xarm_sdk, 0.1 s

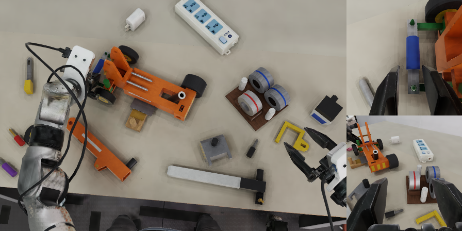R 305 -215 160, 68 71 -20, 72 -69 0, 48. L 432 241 40, 67 -15 -73, -28 -96 -5, 25. Camera 60 -6 935, 32 5 -95, 15 -99 0
right.set_servo_cartesian([304.6, -215.4, 159.7, 180.0, -78.5, 46.1])
right.set_gripper_position(500)
left.set_servo_cartesian([432.4, 240.5, 39.8, -176.0, -43.2, -18.7])
left.set_gripper_position(255)

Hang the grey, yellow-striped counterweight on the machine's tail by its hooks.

right.set_servo_cartesian([304.6, -215.4, 159.5, 179.8, -78.5, 46.3])
left.set_servo_cartesian([422.4, 242.0, 53.5, -176.9, -43.2, -17.9])
left.set_gripper_position(260)
